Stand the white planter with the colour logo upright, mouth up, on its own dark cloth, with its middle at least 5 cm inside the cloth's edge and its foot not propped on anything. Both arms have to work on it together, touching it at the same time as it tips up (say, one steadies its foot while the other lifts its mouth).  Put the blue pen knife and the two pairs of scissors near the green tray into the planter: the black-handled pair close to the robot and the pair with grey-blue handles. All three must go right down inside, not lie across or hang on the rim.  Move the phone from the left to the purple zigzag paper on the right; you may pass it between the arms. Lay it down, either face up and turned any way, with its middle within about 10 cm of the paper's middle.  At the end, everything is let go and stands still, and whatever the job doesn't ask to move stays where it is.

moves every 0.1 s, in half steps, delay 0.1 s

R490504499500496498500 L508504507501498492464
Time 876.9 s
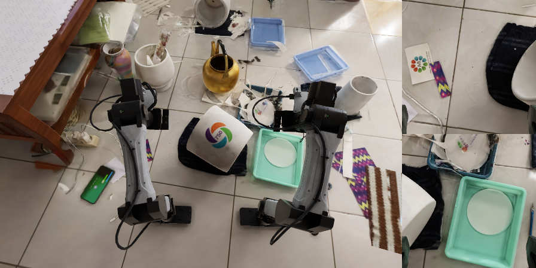C562 R572663349502587549600500496098 L450666354499588547600501499098

R480506501500490496500 L515506511503496486464
R450514498503476490500 L540516529505494464482
R428516497507464484500 L563524543508490444500
R403518487511452481500 L589532550504488422500
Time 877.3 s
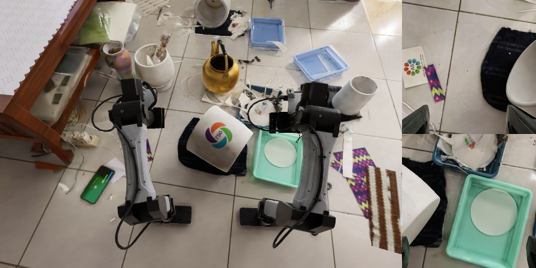C562 R566666350499587548600498504098 L452668357505587549600494500063

R391520484516446479500 L605534550499488406500
R383522480519444481500 L613532550491490397500
R383524480519444485500 L619532547486496391500
R385526480521444485500 L623530545480504390500
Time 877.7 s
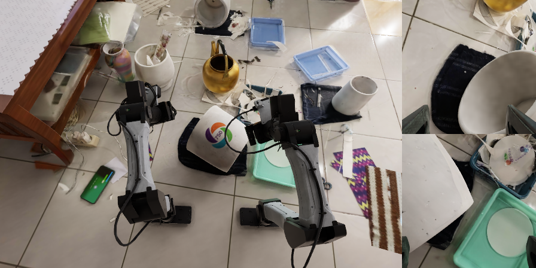C562 R546670347489583554592488537098 L465675368536576554589455506063

R385530484523444486500 L627528541474512390500
R391536484523450484500 L624522533467520395500
R399538487525454482500 L621520525461528399500
R420536490523466482500 L603514511462532413500
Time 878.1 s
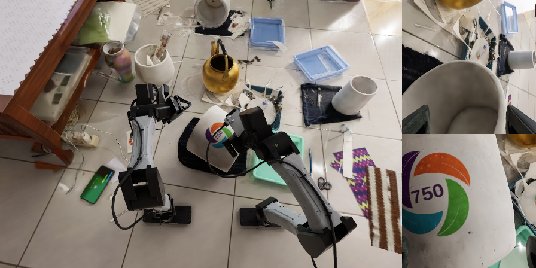C562 R524676344475577558574477563098 L481682379570552548557418506063

R438530494521474481500 L590510498461532427500
R462518497517484485500 L565502489468528446500
R476512500513490489500 L547496483475522460500
R490508501509496493500 L529492484484516475500
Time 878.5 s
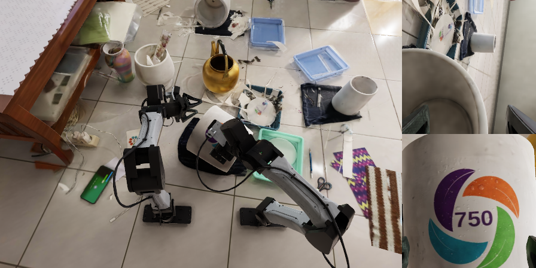C562 R513681342470573561561465571098 L493685383589531532529405512063

R494504502504498494500 L521494483487512483500
R498502502 L515496487493508489500
R496500504 L513498491495506492500
R496500502 L511498491496506494500
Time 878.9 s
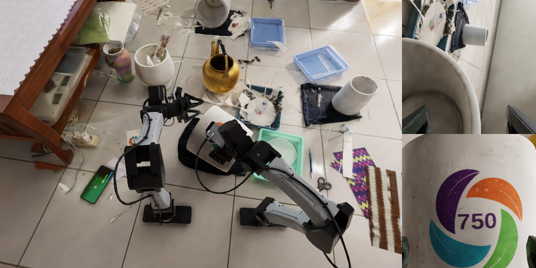C562 R513682342472573562559462571098 L495685382592527528523404516063

R496500502 L511498491496506494500
R496498502 L509500493496506496500
L504502496
hold
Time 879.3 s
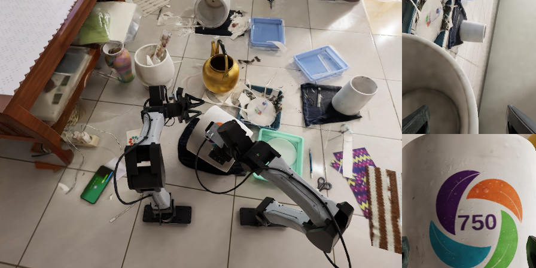C562 R512682342472573563558461571098 L496685381593525526521404517063

hold
L500496502
L500496502
L500494502
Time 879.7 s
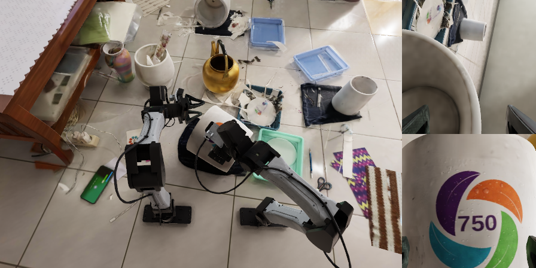C562 R512682342472573563558461571098 L497685381594525525520404518063

L500494502
L500494504
L500494504
L500494504
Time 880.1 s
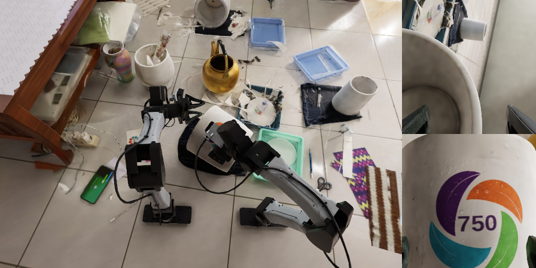C562 R512682342472573563558461571098 L497685380594525525521404518063

L500494502
hold
hold
hold
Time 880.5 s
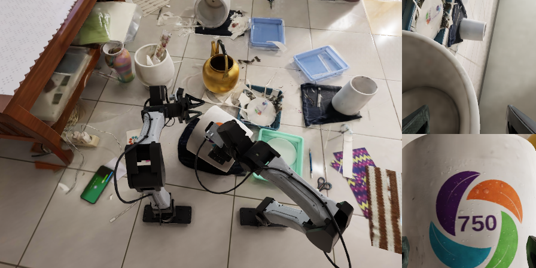C562 R512682342472573563558461571098 L497685381594525525521404517063

R500504502 L490498493500506500500
R502508504 L483498483498512500500
R505520510498502502500 L497494480506518496500
R511534513494502502500 L514490479516522495500
R513540513492502501500 L537492481515522493500
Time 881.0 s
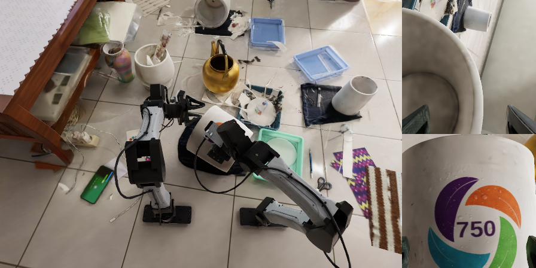C562 R512683344471571564559461570098 L497685376595526515522405524063

R515542513490502503500 L555498484513520493500
R511534509492500503500 L555502486506516494500
R508528505492498501500 L541508483494510496500
R506518500494498502500 L519514485488504495460
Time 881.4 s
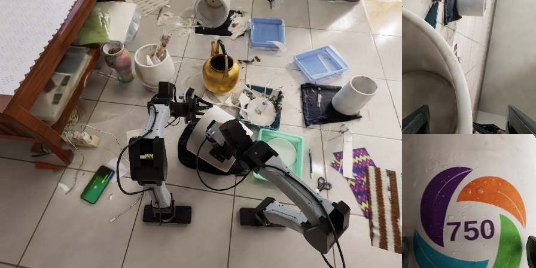C562 R513687346471572563561463570098 L505683375597523508522403511063

R506514500 L507516486486500497460
R506514498 L501516488486500497460
R506512498 L499512488488500497476
R506512498 L499504490490500495488
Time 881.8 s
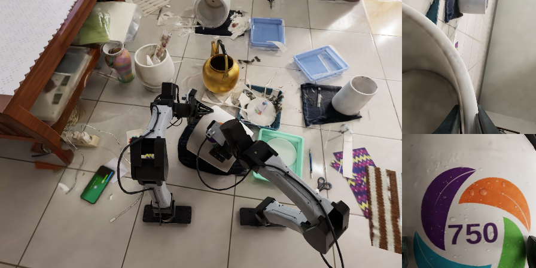C562 R513687346470572562561464571098 L507685375597524507523403512013

R506512498 L499504490490500495487
R506512498 L499504490490500495487
R517518489496500496500 L512472477500504494490
R527526482497500492500 L525440464509508493490
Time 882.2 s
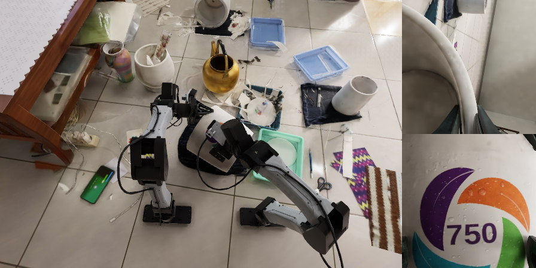C562 R513687346469572562561464571098 L507685375597523507522403512013

R545526465501500490500 L548424449516508505490
R557526454503500488500 L567410435521510514490
R568524445505500488500 L584404422524508522490
R572522443505502486500 L592404418526506526490
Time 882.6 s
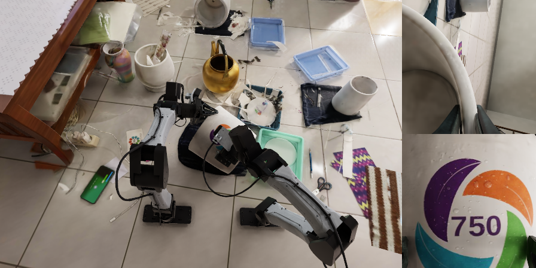C562 R520686340468568566560461569098 L514680370594532508532405504013

R572512443507504486500 L590416420520504530490
R570508443507506486500 L584426422512502529490
R552456448509504493500 L568420441504500522490
R534404452512502499500 L553410460501498514490
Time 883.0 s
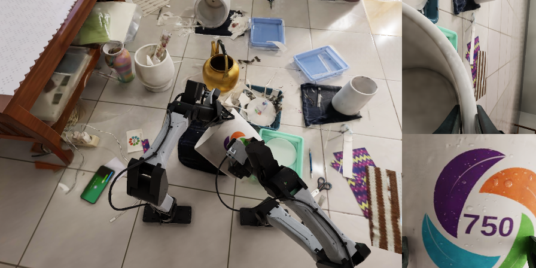C562 R531687330472567569560456567098 L527674360587548508549413493013

R514402475516500505500 L527418482500494504490
R502418494519504511500 L512424501502492494490
R506460500510506507500 L506424502505494486490
R504468500508504505500 L504424502507496486490
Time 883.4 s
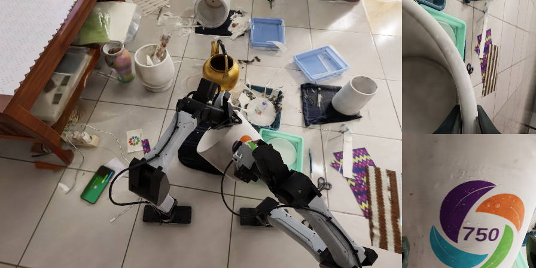C562 R533679326471565570559454566098 L531674356581558506558419496013

R504468500508504505500 L502422500509498487490
R504468500508504505500 L504422500509498485490
R504476500506504504500 L504424498509500485490
R502486500 L508426495511502483490
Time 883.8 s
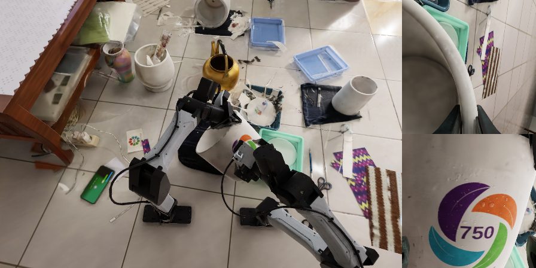C562 R534676326472563572560453565098 L531674356580560507560420499013

R500494498 L511426493513506481490
R500496498 L513428491513508481490
L513430489513510481490
L513434485512510479490
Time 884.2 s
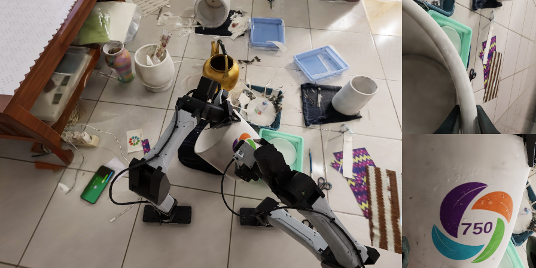C562 R534675326472562573561453564098 L530673358578562511562422501012

L516436479508514476490
L516440475504514476490
L514444473504514478490
L512454475501512482490
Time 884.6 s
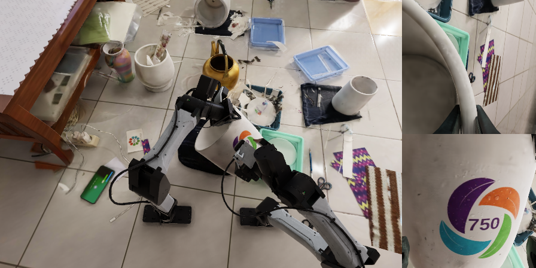C562 R534675326472562573561453564098 L530671359579560512560420498012

L508462474501512486490
L506468476499510488490
L506472476499510488490
L506476476499510490490
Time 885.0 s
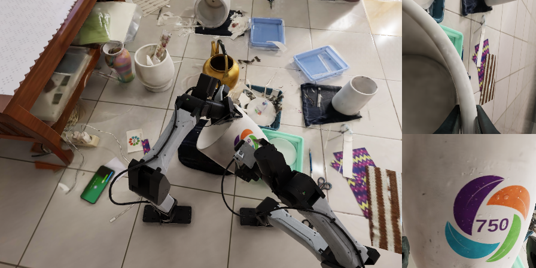C562 R534675326472562573561453564098 L531668359581558512558419497012

L506480476497510490490
L506482478497510490490
L507484480497510490490
L509488483497510490490
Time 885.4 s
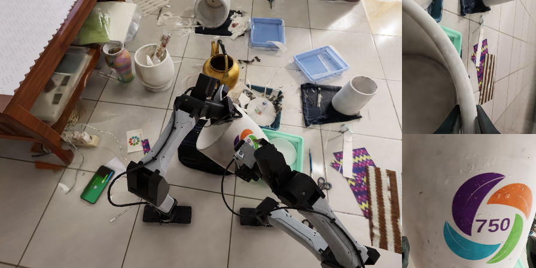C562 R534675326472562573561453564098 L531667358581557513558419496012

L509490485495510492490
L509492485495510492490
L509492485495510492490
L511492485495510492490
R487492511502496500500 L497494492500510494490
R474486520506492502500 L482496497504510498490
R449486538508488503500 L457494509512508503490
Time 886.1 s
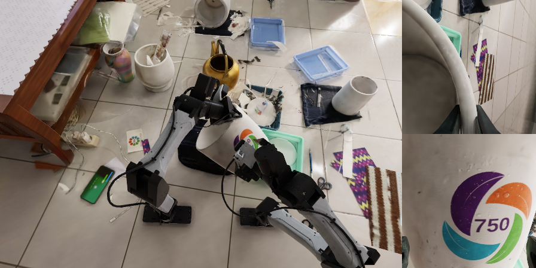C562 R533674326471561574561453563098 L530667358581557513558419496012

R432496549506484498500 L438492522520506507490
R413510560502482494500 L415490536527506508490
R399518561502478494500 L399490545534506506490
R396528553500478494500 L397500545534506506490
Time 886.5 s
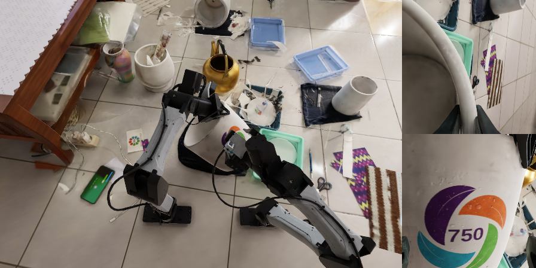C562 R523671336466556576560451563098 L517666363577561519563422496012

R401536543499478492500 L401512539533506508490
R424548525499482492500 L430528521525508510490
R443556512500486494500 L456542505520510507490
R468564498497490492500 L483570489503514508490
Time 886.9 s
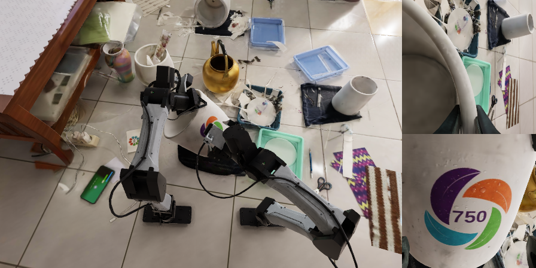C562 R508675344460556573553449568098 L497666372570562535569428491012

R487574491493492487500 L500598476489516507490
R493562491493494487500 L510592473486516505490
R492546493495494492500 L512576475488516503490
R492534495496496494500 L512552479494514504490
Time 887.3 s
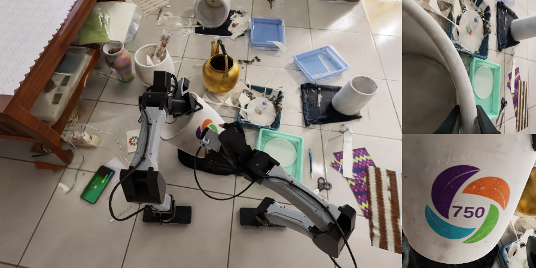C562 R506680343459557571551449570098 L494672372568564535571430491012

R494534496496496494500 L511552481494514504490
R494534496497496492500 L511552481494514504490
R494532494495496492500 L511552483492514503490
R496526496496496494500 L511550485492514503490
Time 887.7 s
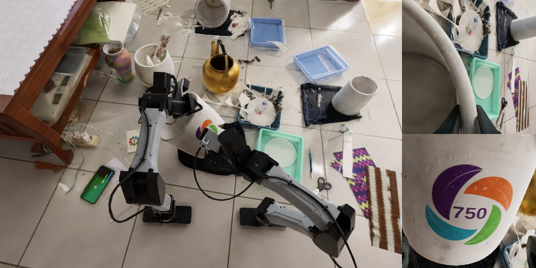C562 R505682343459558571550449570098 L494672371568564536571430490012

R498514498 L511550489492512503490
R498508498 L511548491490512503490
L508548497488508501490
L506546500486506501490
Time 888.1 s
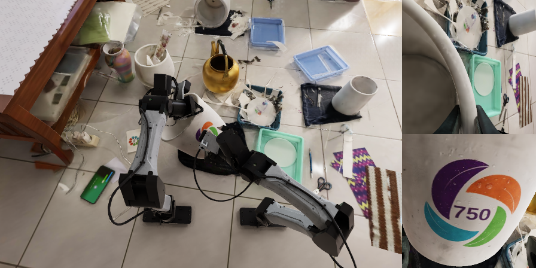C562 R505684343460559570548449571098 L495672369569563535571431485012

L504544502486504501490
L504544502486502501490
L504544504486502501490
R491510515502500502500 L496564504479498507490
R480518533504500502500 L490582505473494514490
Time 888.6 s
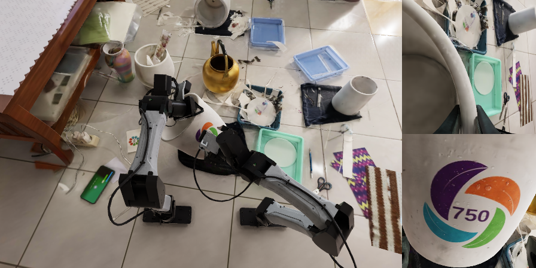C562 R505684343459559570548448571098 L495672369570563534570431484012

R488530531 L494574506477494512490
R500534524498502496500 L498566506481494513490
R519528513498506496500 L506568504482492521490
R527524508500510498500 L512570503484488529490
